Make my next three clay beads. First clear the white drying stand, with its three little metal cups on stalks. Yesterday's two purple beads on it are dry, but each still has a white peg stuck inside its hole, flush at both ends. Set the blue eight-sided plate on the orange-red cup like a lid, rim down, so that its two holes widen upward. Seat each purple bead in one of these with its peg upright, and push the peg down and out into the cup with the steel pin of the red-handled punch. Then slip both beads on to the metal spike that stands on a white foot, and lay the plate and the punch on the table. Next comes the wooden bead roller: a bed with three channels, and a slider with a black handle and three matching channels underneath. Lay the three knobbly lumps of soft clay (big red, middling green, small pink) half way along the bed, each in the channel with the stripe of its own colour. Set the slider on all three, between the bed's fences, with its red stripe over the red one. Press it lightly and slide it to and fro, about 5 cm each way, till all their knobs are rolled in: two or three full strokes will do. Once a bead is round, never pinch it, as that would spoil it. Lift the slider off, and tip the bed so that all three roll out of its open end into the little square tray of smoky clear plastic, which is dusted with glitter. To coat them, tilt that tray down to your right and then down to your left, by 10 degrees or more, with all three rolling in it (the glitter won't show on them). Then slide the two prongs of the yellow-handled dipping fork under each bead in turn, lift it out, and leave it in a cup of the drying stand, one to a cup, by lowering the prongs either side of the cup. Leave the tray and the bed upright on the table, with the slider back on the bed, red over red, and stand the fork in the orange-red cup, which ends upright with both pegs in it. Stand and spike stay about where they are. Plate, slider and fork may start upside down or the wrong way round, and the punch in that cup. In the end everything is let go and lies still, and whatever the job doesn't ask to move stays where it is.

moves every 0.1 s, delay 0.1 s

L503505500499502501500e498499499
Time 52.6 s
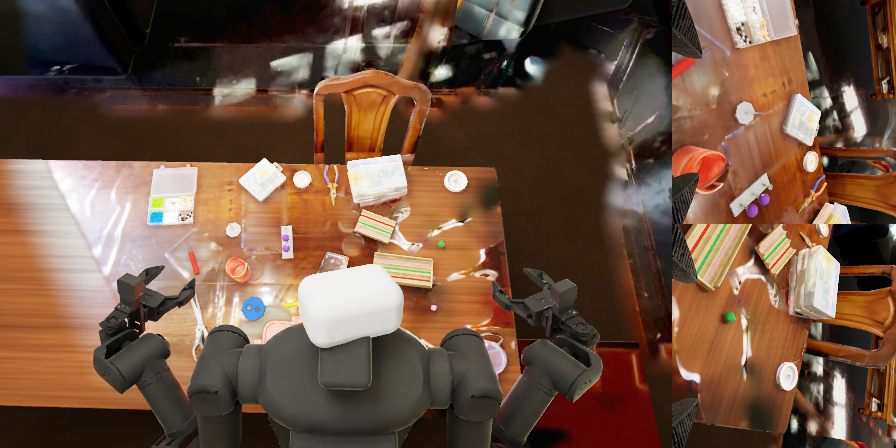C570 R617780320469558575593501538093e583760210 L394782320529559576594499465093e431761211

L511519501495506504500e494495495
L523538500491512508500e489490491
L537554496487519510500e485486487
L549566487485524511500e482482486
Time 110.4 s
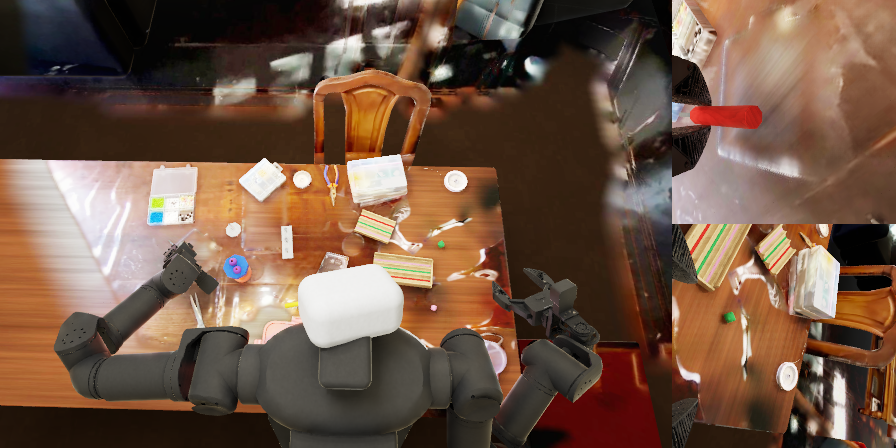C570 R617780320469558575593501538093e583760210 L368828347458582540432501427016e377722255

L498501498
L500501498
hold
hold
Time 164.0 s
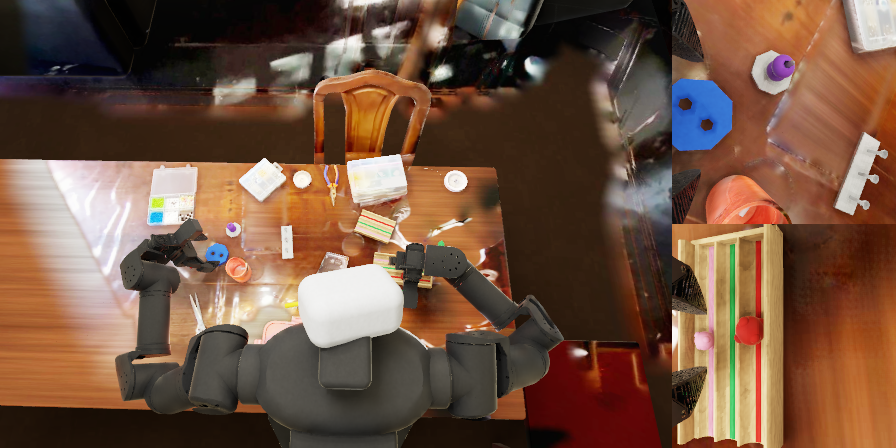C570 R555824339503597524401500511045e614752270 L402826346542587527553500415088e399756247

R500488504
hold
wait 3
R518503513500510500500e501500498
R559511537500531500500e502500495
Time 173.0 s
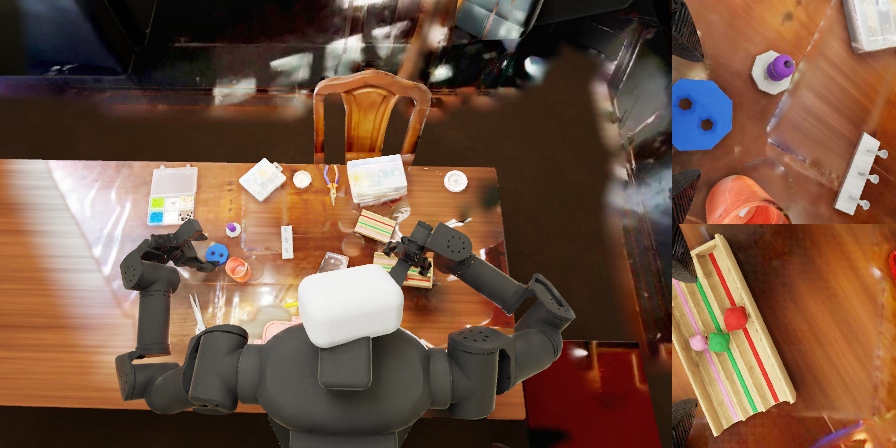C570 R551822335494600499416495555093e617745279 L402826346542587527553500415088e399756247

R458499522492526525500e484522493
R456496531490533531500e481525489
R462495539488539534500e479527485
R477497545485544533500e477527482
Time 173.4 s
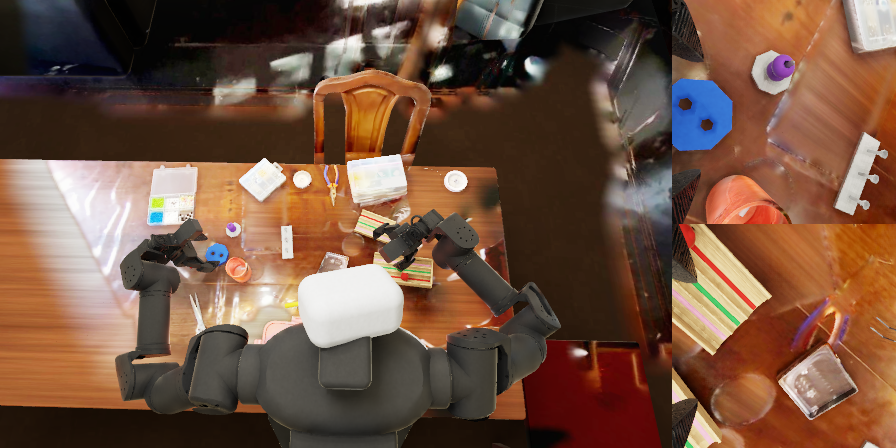C570 R533819348451587499455476586093e610753275 L402826346542587527553500415088e399756247

R494501546484545532500e477526479
R510508541484543528500e479523478
R521515532484538523500e481519479
R522516521487530517500e485514483
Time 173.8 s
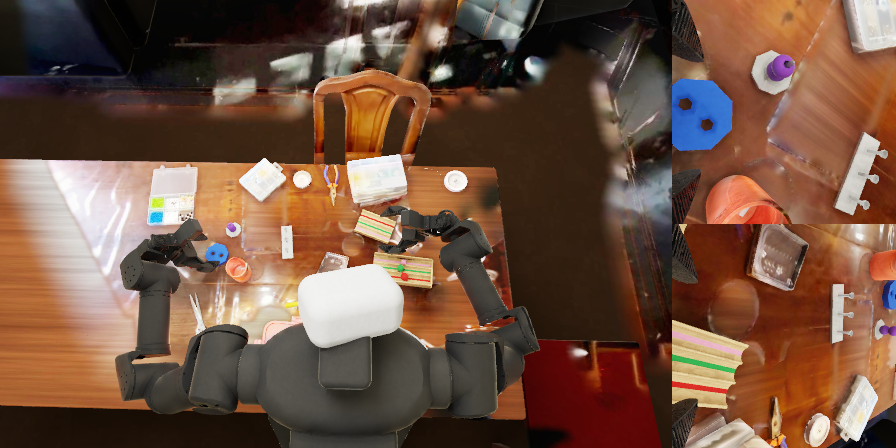C570 R534820365425562522520491597093e602762269 L402826346542587527553500415088e399756247

R517513512492519510500e491508488
R508507503497507504500e496503495
R503503500
hold
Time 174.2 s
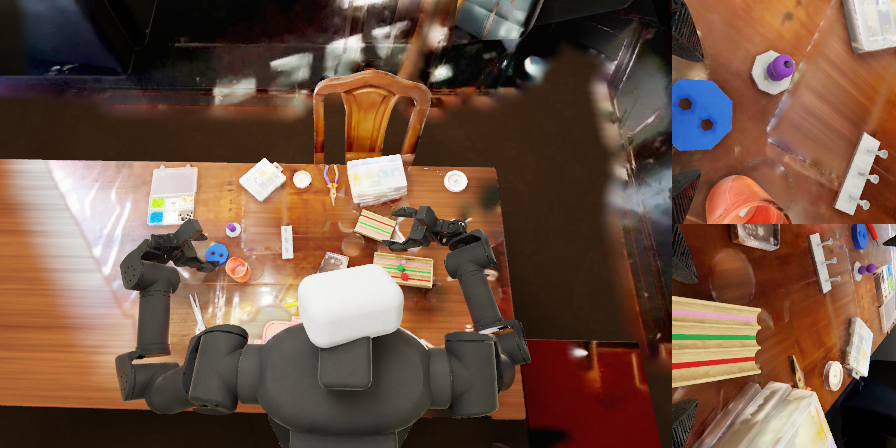C570 R539823368424557530536499593093e599765265 L402826346542587527553500415088e399756247

hold
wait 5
R493506503e494502504
R479517509e483505513
R473519511e481505516
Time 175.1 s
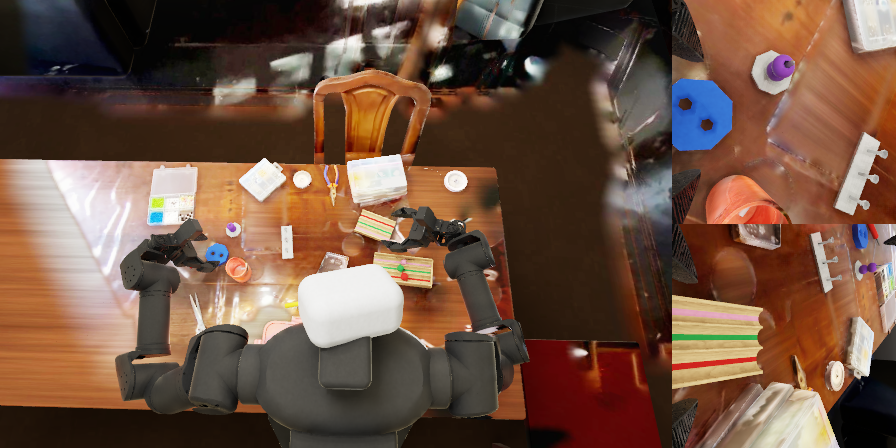C570 R537826368424557530536500593093e598765266 L402826346542587527553500415088e399756247

R483509506e489502509
R497501503
R501499502
R501499502
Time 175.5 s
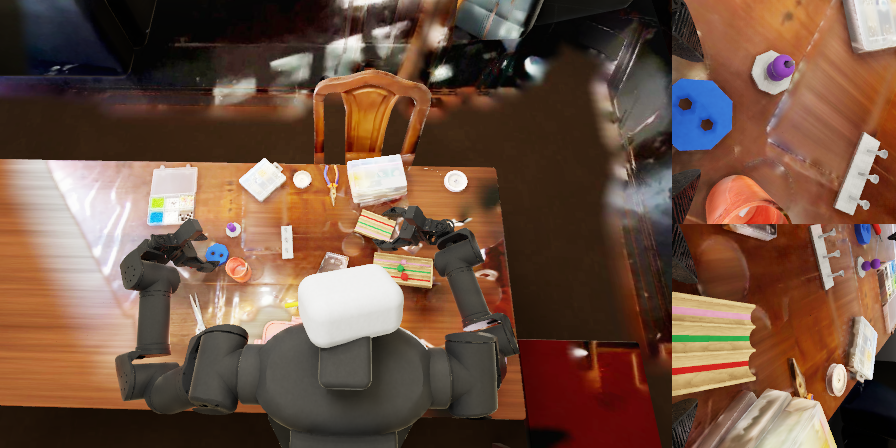C570 R531829370423557530536500593093e593766269 L402826346542587527553500415088e399756247

R501499502
hold
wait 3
R500500500500500500460
R500500500500500500460
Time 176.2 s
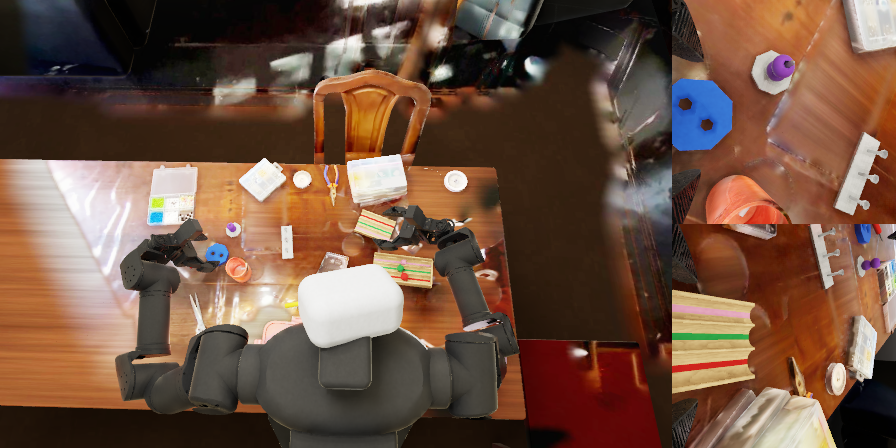C570 R531829371424557530536500593091e593766269 L402826346542587527553500415088e399756247

R500500500500500500460
R500500500500500500460
R500500500500500500460
R500500500500500500460
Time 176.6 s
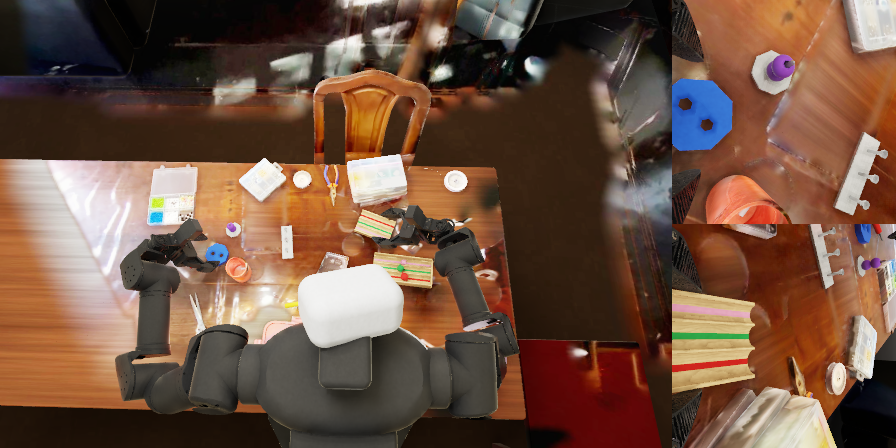C570 R532829371424557530536500593080e594766269 L402826346542587527553500415088e399756247

R500488500
R500475500
R498465501
R497464501
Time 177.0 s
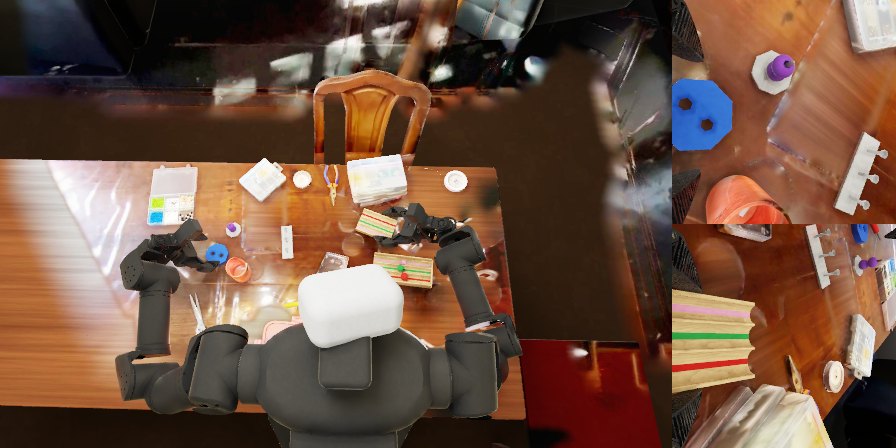C570 R532822371424558530537500593080e595766268 L402826346542587527553500415088e399756247

R497478500
R497490500
R498497499
R498497499
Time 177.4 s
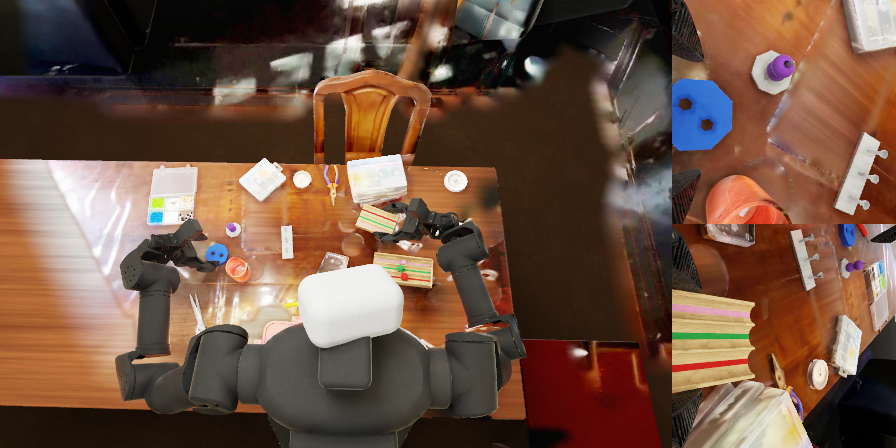C570 R532817371424558530537500593080e597765268 L402826346542587527553500415088e399756247

R499498500
R499498500
R499498500
R499498500
R499498500
R499498500
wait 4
R499500498498501502490e499501500
R495500492493502506490e497502499
R490500484486503511490e494503499
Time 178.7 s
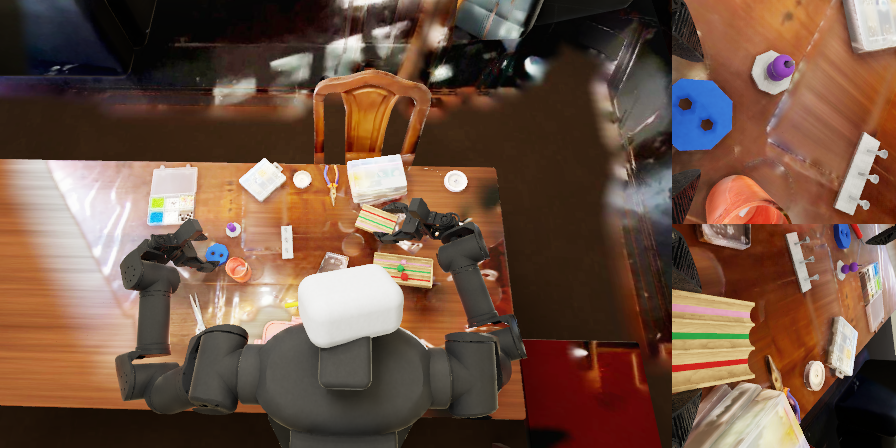C570 R531816369422555529537505593080e596765267 L402826346542587527553500415088e399756247

R484497477480503517490e492504499
R480492472475503522490e490505498
R476483468472502526490e488506497
R475472467471501530490e487506496
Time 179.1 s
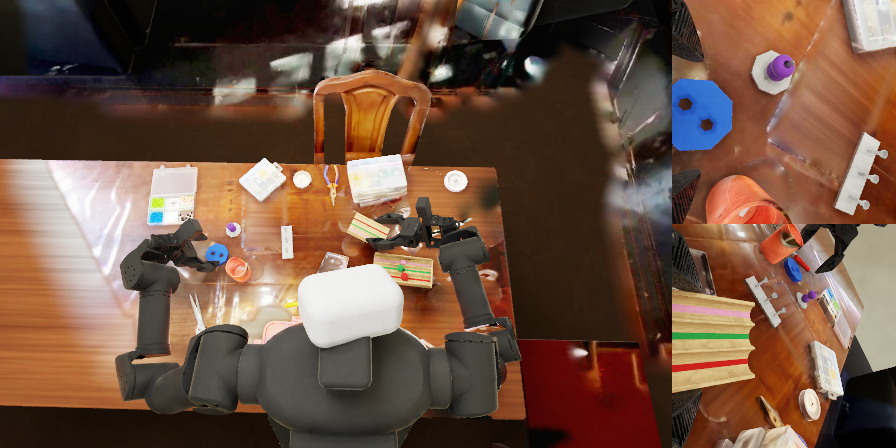C570 R523813360410539517534540585080e593767267 L402826346542587527553500415088e399756247

R476461468471500533490e487506495
R481452471471499535490e487506495
R488445475473498536490e487506495
R497443481477497535490e487505495
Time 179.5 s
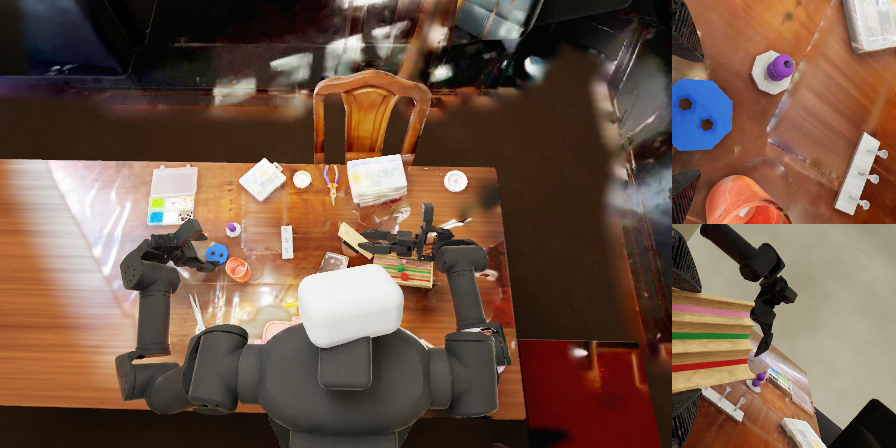C570 R514792346401489508496582557080e588769265 L402826346542587527553500415088e399756247

R504447486481497532490e489504496
R509455491485497527490e491504496
R510466494489498521490e493503497
R507480497493499513490e495502498
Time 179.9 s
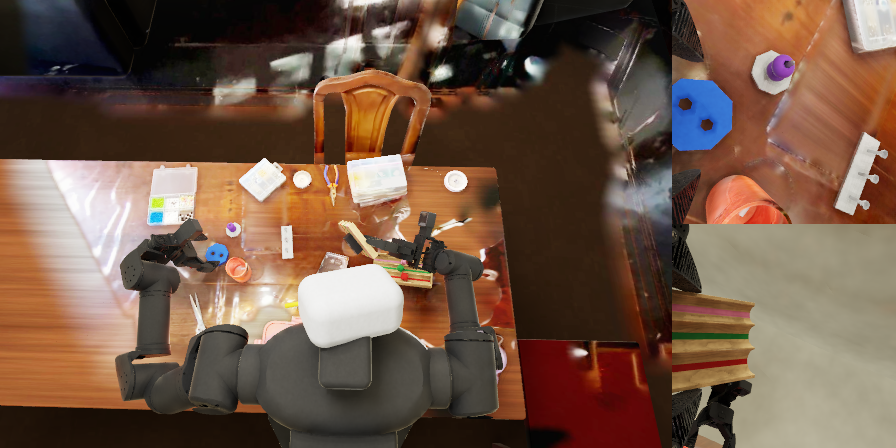C570 R516772342412453510460583539080e584771264 L402826346542587527553500415088e399756247

R503494498497499505490e498501499
hold
hold
hold
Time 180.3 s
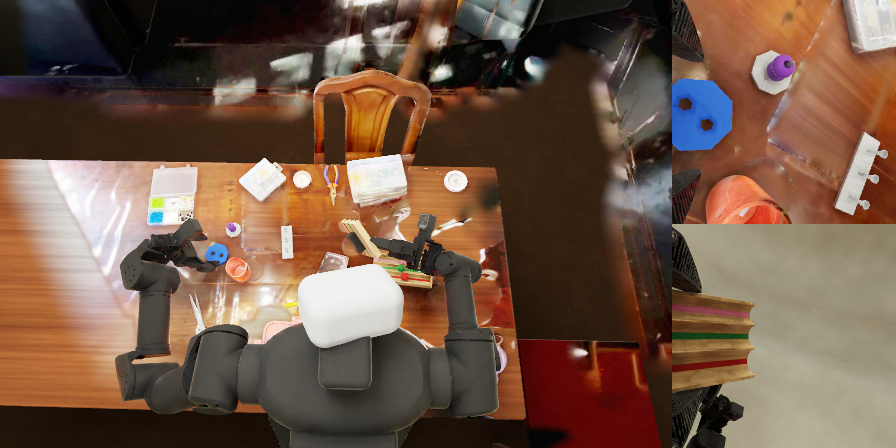C570 R517771341414450511456582537080e584771264 L402826346542587527553500415088e399756247

hold
L500498504501502502500e499499501
L500494514506505507500e498499502
L502486530513510513500e497498503
L509477543519516517500e496496505
L520465553524521521500e494495507
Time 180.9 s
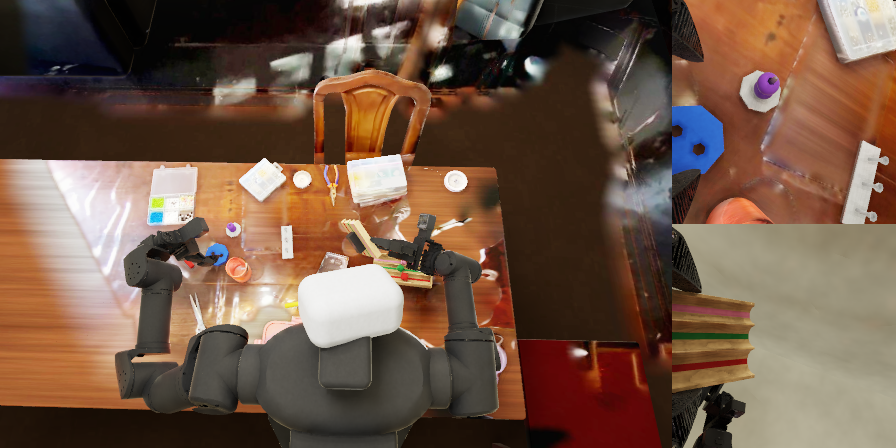C570 R517771341414450511456582536080e584771264 L402822354534588534543518412088e398756248

L536453558529525522500e493494507
L557443556533530521500e493494507
L578437545535534520500e493493507
L599434528536538517500e492492507
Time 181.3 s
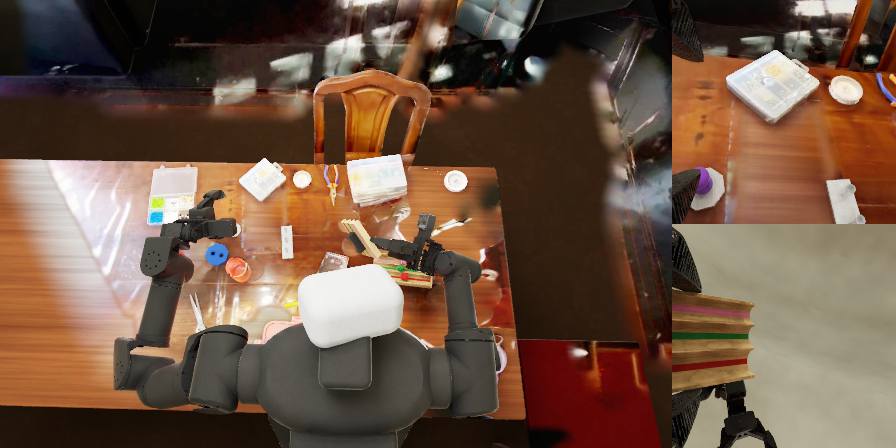C570 R517771341414450511456582536080e583771264 L423799379528571565491569428088e395753251

L615436505535541513500e492492508
L621443479531542510500e492491507
L619454455527543508500e493491507
L609465437523542506500e493492507
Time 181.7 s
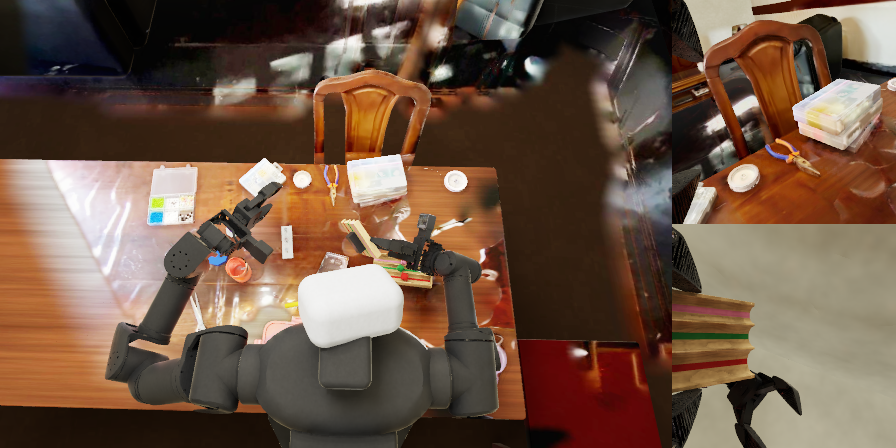C570 R517771341414450511456582536080e583771264 L471775372560545566452587485088e392750254

L592477426519539504500e494492505
L573486424514534502500e495493504
L553494432509528502500e496494504
L535497446506521501500e497496503
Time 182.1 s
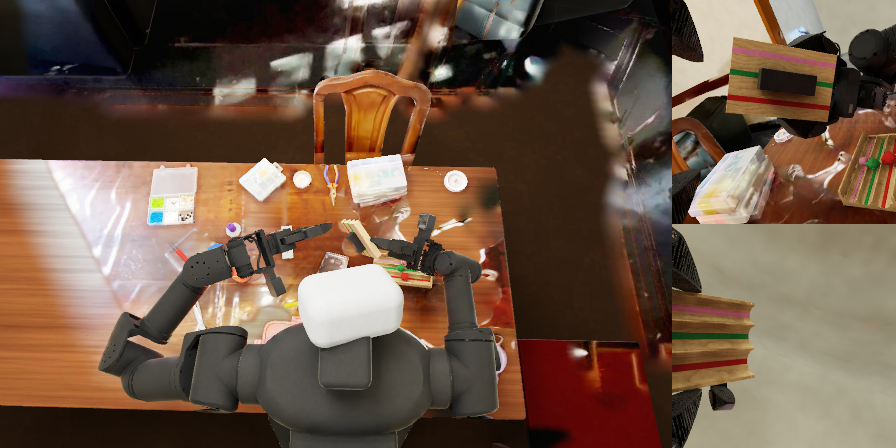C570 R517771341414450511456582536080e583771264 L501768342585535538453583528088e390747255

L519498467504512500500e498497502
L507500486502505500500e499499501
L502501496
hold
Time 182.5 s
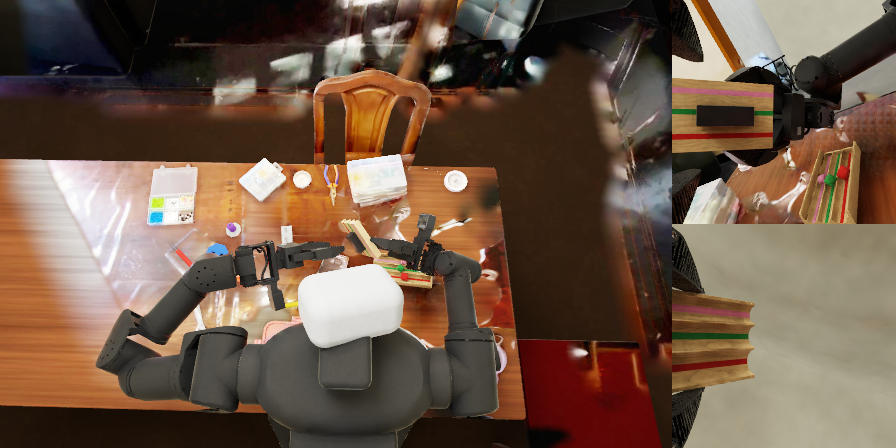C570 R517771341414450511456582536080e583771264 L505768334589534530456582537088e390746256

hold
hold
L510506505e509510506
L532515512499499501500e526528517
L541514511e532531521
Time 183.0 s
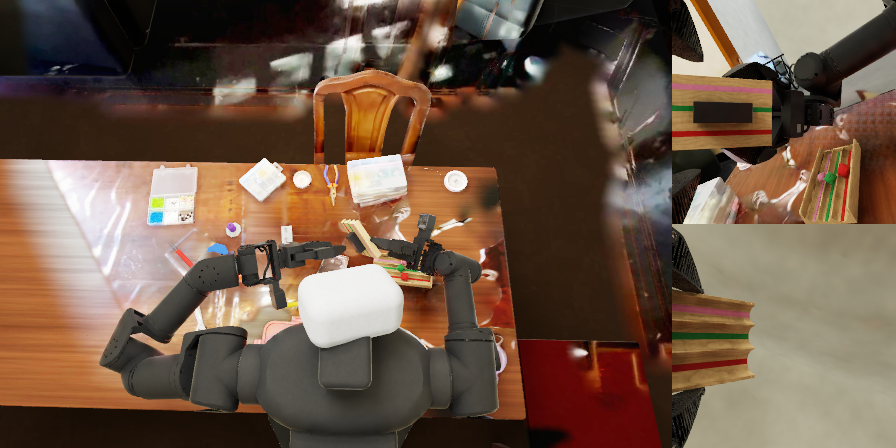C570 R517771341414450511456582536080e583771264 L509772336588536531454581536088e392749258

L528504503e519517513
L508500501
hold
hold
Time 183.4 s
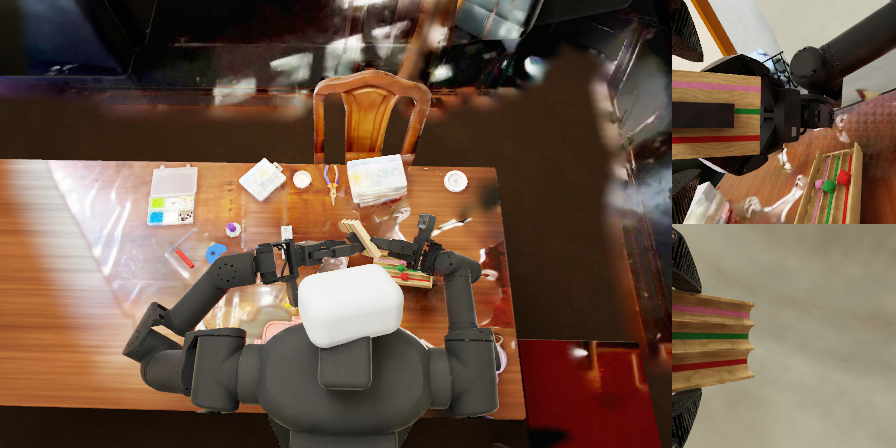C570 R517771341414450511456582536080e583771264 L516773337589535530455582535088e398755262

hold
L500499501501500500460
L500499501501500500460
L500499500500500500460
L500499500500500500460
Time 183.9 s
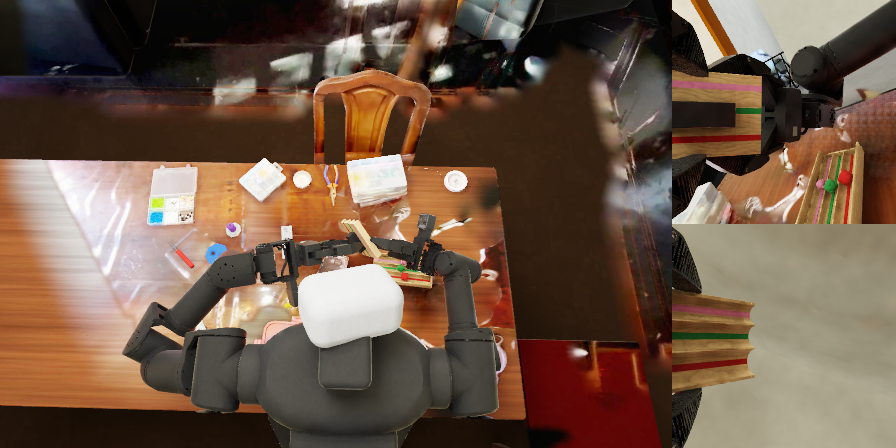C570 R517771341414450511456582536080e583771264 L516773337589535530455582536051e398755262

L500500500500500500460
L500500500500500500460
L500500500500500500472
L500500500500500500479
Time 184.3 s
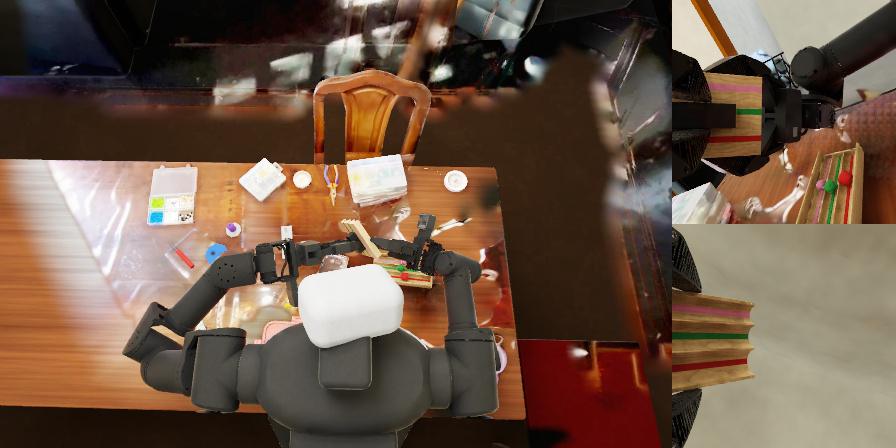C570 R517771341414450511456582536080e583771264 L516772337589535530455582536022e398755262

L500500500500500500478
L500500500500500500478
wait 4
R500500500500500500514
R500500500500500500514
R500500500500500500512
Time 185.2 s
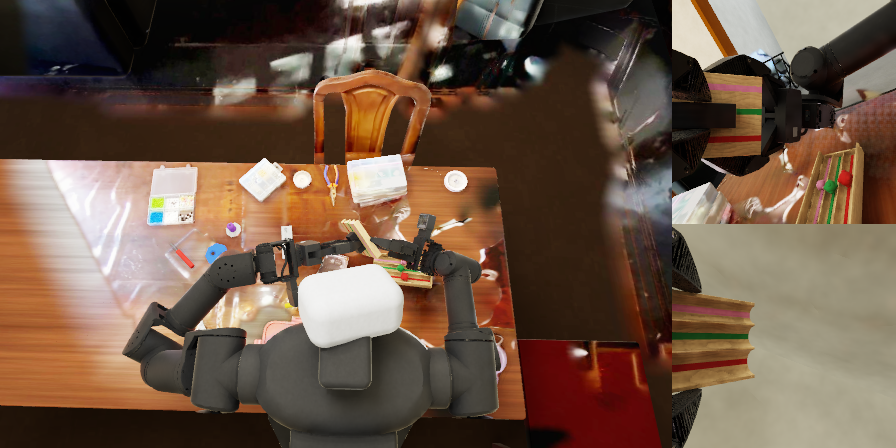C570 R517770341415449511456582536086e583771264 L516773337589535530455582536022e398755262

R500501500500500499507
hold
hold
hold
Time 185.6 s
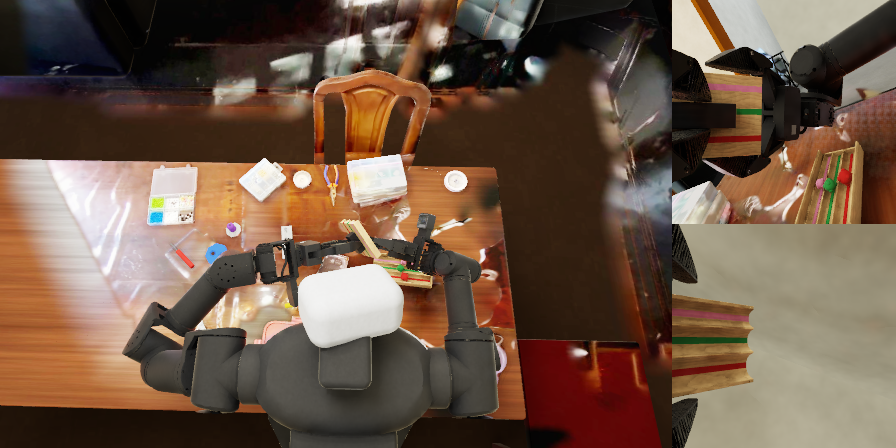C570 R517770341414449510456582536093e584771264 L516773337589535530455582536022e398755262

hold
R503503500
R504504500
R505504500
R504503500
R504503500
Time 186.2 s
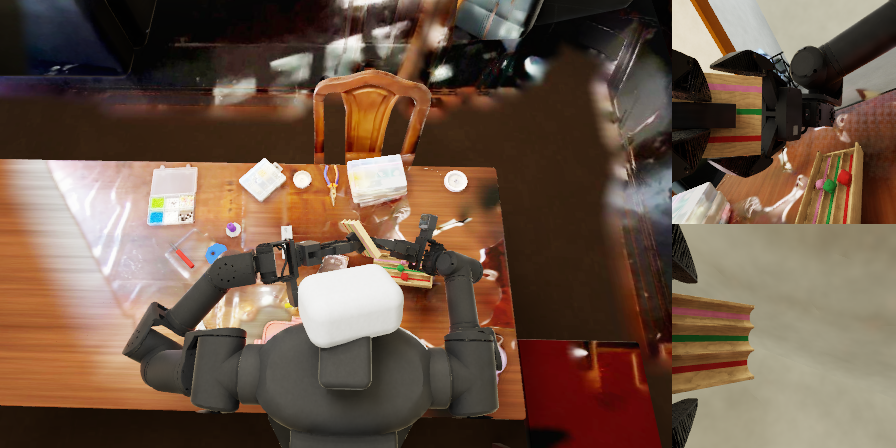C570 R519771341414450511456582536093e585771264 L516773337589535530455582536022e398755262

R503503499e511497501
R503503499e512496501
R503505499
R503504500
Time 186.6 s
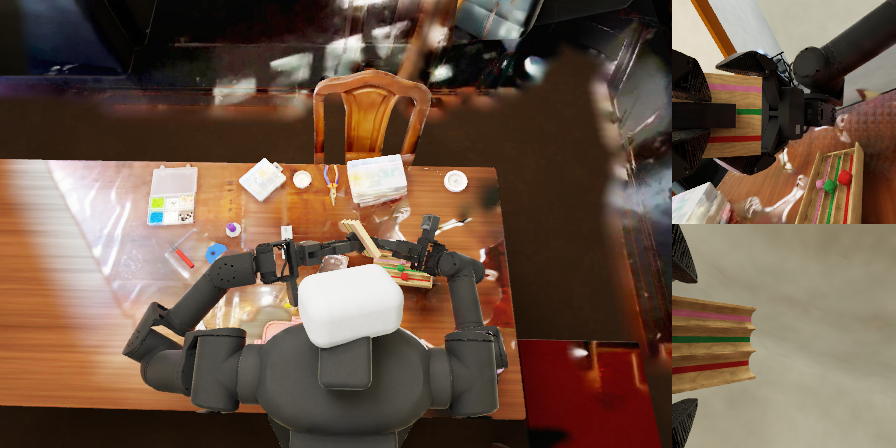C570 R520772341414450511456582536093e588770264 L516773337589535530455582536022e398755262

R503503500
R503503499
R503503499
R504504500
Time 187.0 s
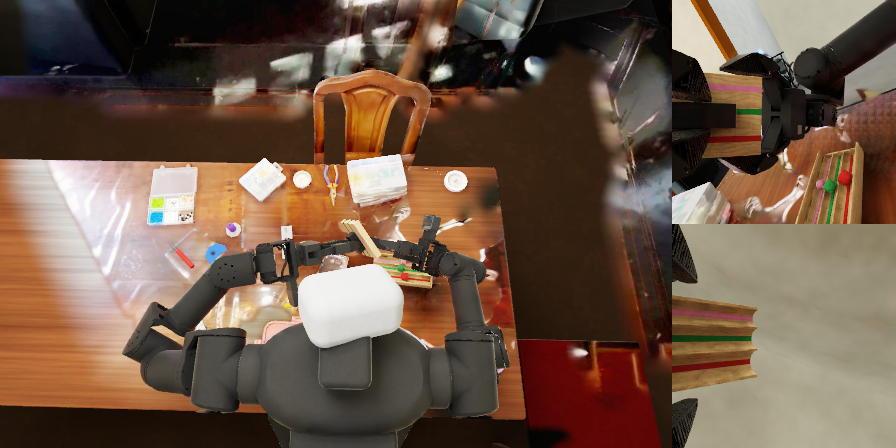C570 R521772341414450510456582536093e588769264 L516773337589535530455582536022e398755262

R504504500
R502502500e508497501
Re507497500
R500503499
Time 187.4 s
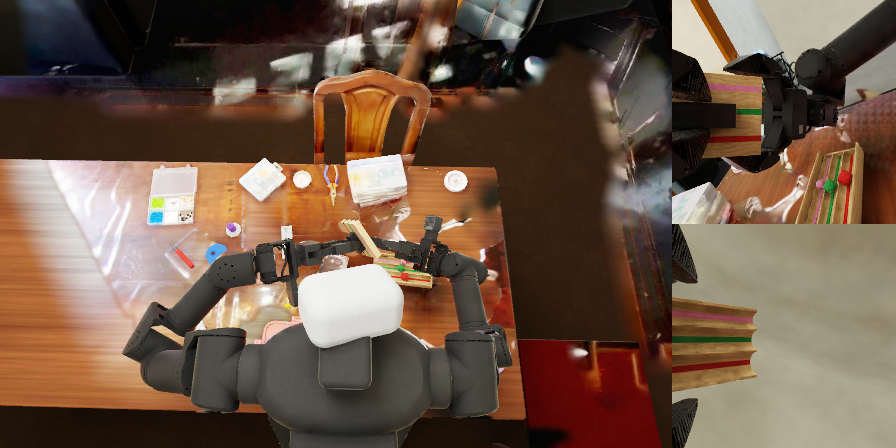C570 R522773341414449511456582537093e590769265 L516773337589535530455582536022e398755262

hold
hold
hold
R522500498e513495498
R564495494e539482497
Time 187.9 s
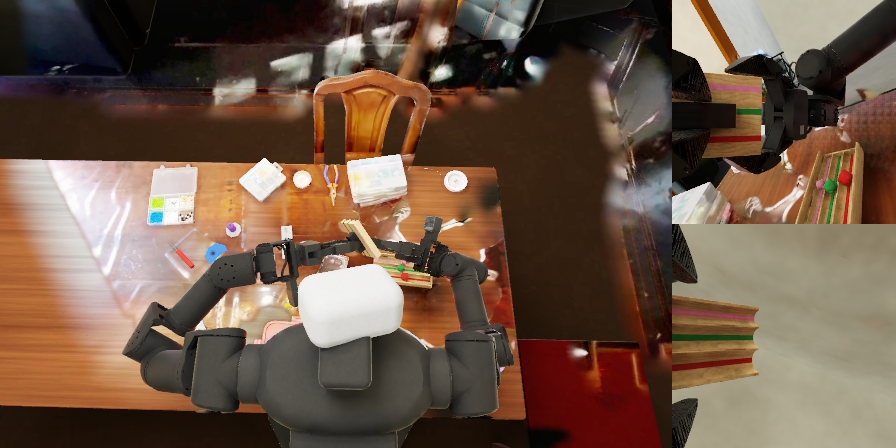C570 R525773340415449510455582536093e594767265 L516773337589535530455582536022e398755262

R575493494e546477496
R541498497e525486497
R508501498
R499501498
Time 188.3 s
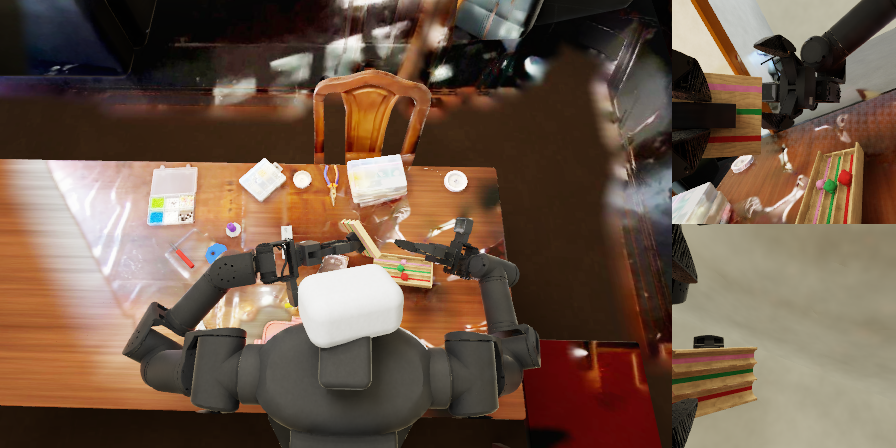C570 R544771338414450510456582537093e604762264 L516773337589535530455582536022e398755262

R499501498
hold
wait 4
L499501506499499500490e501500502
L497502522495493499490e504502507
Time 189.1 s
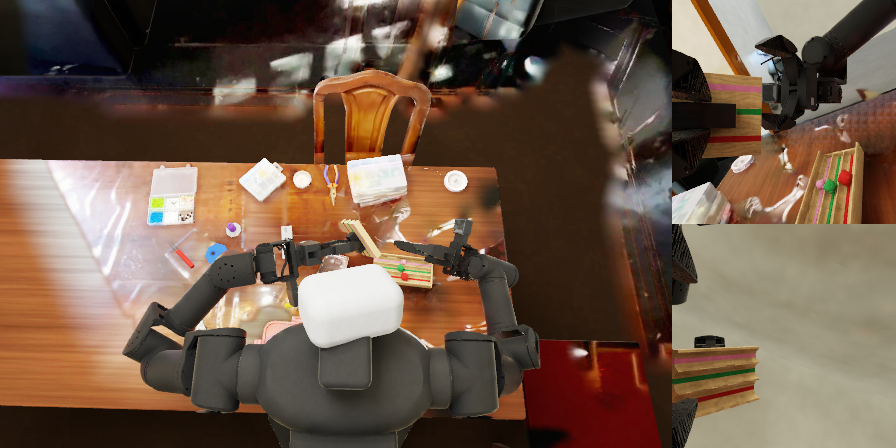C570 R544771338414450511456582536093e603762263 L516772337589535530455582535022e399755263

L492507544490486498490e509505512
L488514559485480497490e513507518
L482526569479476498490e517508524
L479539569473475498490e520507530
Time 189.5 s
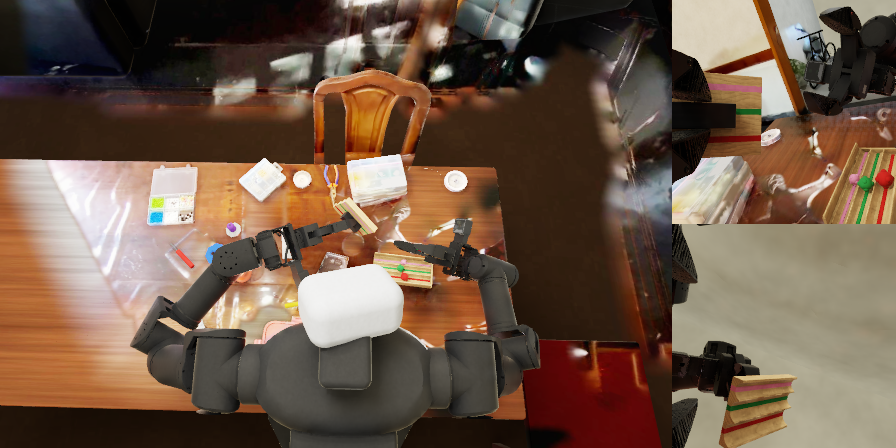C570 R544771338414450511456582536093e603762263 L512776357581540544452587510022e402757268

L477551563467474500490e523505534
L477561549462475502490e525502537
L482566530459478502490e526499538
L486565510457481503490e526496538
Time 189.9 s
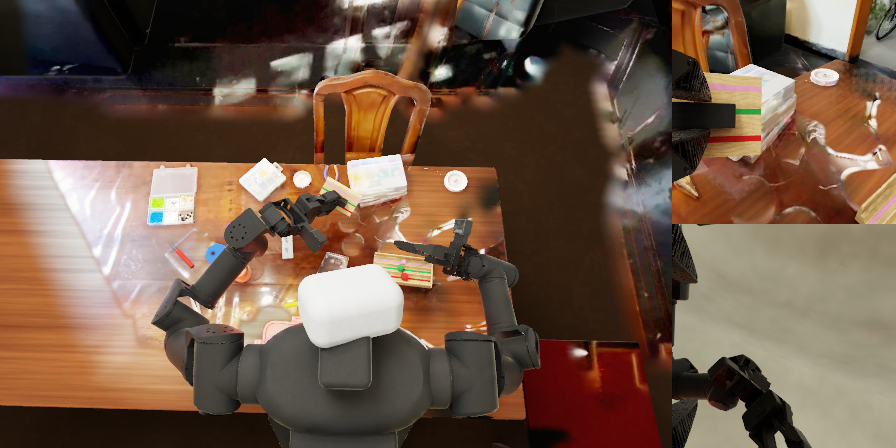C570 R544771338414450511456582536093e603762263 L502798380562564545459575449022e412758280

L491558493457485504490e526493537
L496544481459488504490e524490535
L499531475463491503490e522489530
L501518475470493502490e518489525
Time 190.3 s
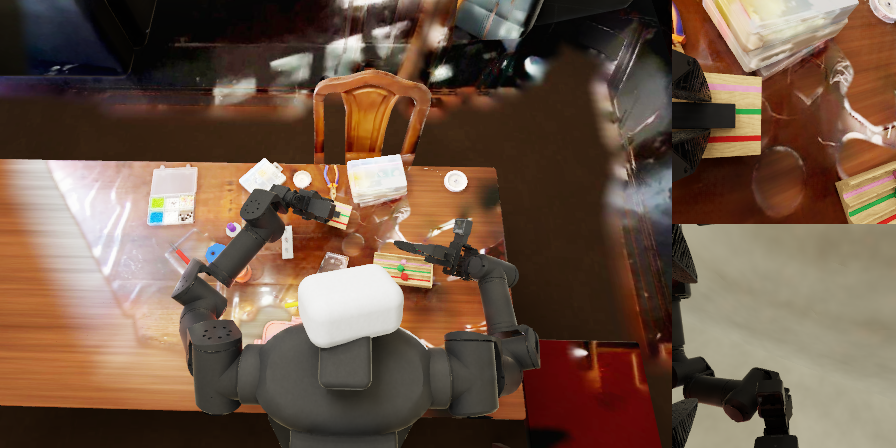C570 R544771338414450511456582536093e603762263 L498820375551585510472527408022e421756294

L501510479477495502490e514491518
L501504487486498502490e509494511
L502501495495500501490e505497505
L501500498
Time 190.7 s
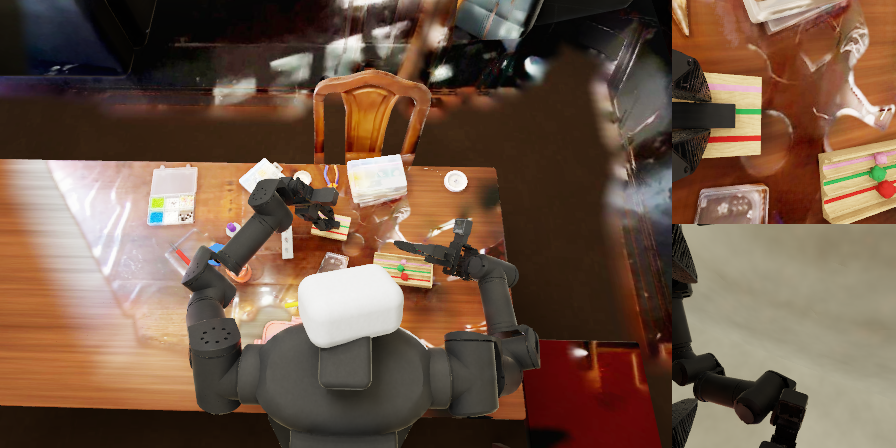C570 R544771338414450511456582536093e603762263 L498823369549587489478499402022e426753300

L501501498
L501501498
L500501498
hold
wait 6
